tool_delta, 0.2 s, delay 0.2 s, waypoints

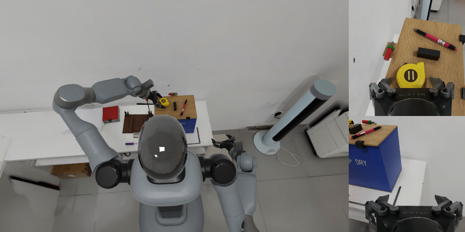R 288 1123 487, -27 60 75, 95 5 31, 102. L -74 1053 706, 55 82 17, 29 0 -96, 88. Camera 1323, 0 87 50, 100 0 0

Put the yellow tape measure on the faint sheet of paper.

L501500501500500500449
